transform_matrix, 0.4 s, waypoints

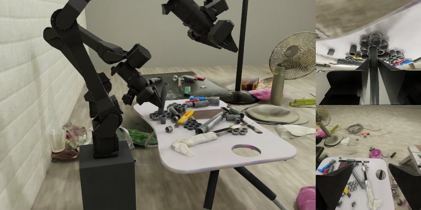R 350 -160 276, 77 1 -64, 2 -100 1, 85. L 217 62 53, 66 -18 -73, 25 97 0, 17. Camera -36 -915 371, 23 92 -30, 97 -25 -1
right matrix: 0.640 0.019 0.768 0.350 0.023 -1.000 0.005 -0.160 0.768 0.014 -0.641 0.276; gripper: 0.085
left matrix: -0.705 0.254 0.662 0.217 0.183 0.967 -0.176 0.062 -0.685 -0.003 -0.729 0.053; gripper: 0.017

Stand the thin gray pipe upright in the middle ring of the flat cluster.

right matrix: 0.640 0.019 0.769 0.350 0.024 -1.000 0.005 -0.160 0.768 0.015 -0.640 0.276
left matrix: -0.637 0.254 0.727 0.212 0.168 0.967 -0.191 0.063 -0.752 0.001 -0.659 0.048; gripper: 0.000
